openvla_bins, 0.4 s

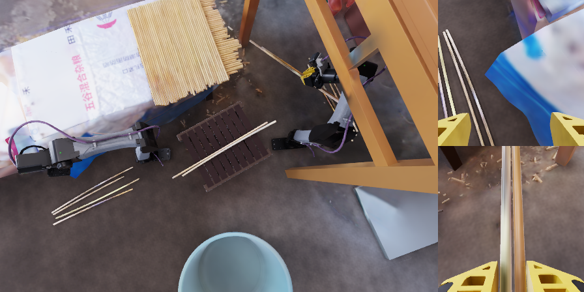R 385 -317 787, -63 -30 71, 54 -83 13, 16. L -638 66 696, -70 14 70, -8 -99 12, 55. Camera 1028, 0 -13 -99

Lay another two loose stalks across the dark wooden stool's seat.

51 150 98 135 109 69 0 119 197 182 128 124 96 150
